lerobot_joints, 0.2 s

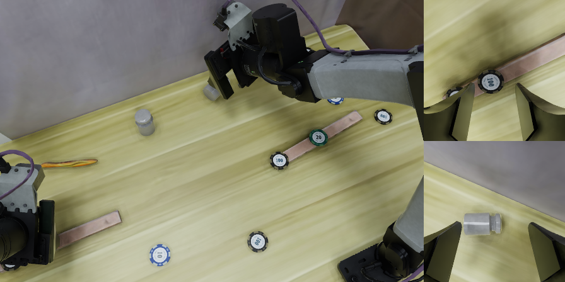R joints 11 107 59 15 -10 -7, 477 -140 79, 78 33 -53, 40 -92 1, 87. L joints 18 86 48 -32 20 43, 289 315 50, 41 -23 -88, -48 -88 0, 53. Camera 56 80 702, 40 -18 -90, -41 -91 0
{"right_j1.pos": 11.1, "right_j2.pos": 106.8, "right_j3.pos": 59.5, "right_j4.pos": 14.5, "right_j5.pos": -10.2, "right_j6.pos": -7.2, "right_grip.pos": 100, "left_j1.pos": 18.0, "left_j2.pos": 86.0, "left_j3.pos": 48.4, "left_j4.pos": -32.2, "left_j5.pos": 20.1, "left_j6.pos": 43.1, "left_grip.pos": 61}

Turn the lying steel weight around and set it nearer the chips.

{"right_j1.pos": 11.7, "right_j2.pos": 108.7, "right_j3.pos": 58.7, "right_j4.pos": 20.1, "right_j5.pos": -12.4, "right_j6.pos": -7.1, "right_grip.pos": 100, "left_j1.pos": 18.0, "left_j2.pos": 86.0, "left_j3.pos": 48.6, "left_j4.pos": -32.3, "left_j5.pos": 20.9, "left_j6.pos": 43.2, "left_grip.pos": 60}
